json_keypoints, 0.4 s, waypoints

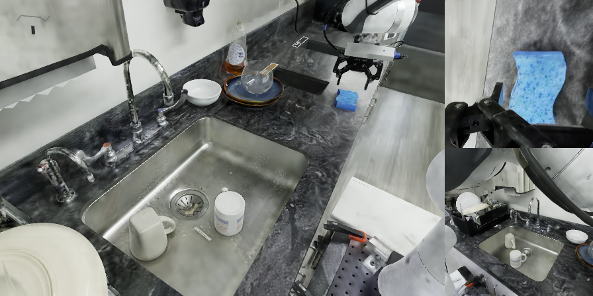R 355 -565 83, -3 -4 -100, 97 25 -4, 87. Camera 194 451 545, 43 -62 -65, -80 -60 5
{"arm": {"points": [359.0, -560.1, 202.9, 303.2, -578.5, 85.3, 407.0, -551.6, 80.8]}}

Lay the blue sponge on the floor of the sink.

{"arm": {"points": [360.4, -597.2, 180.9, 306.5, -601.6, 61.1, 413.7, -593.1, 60.8]}}
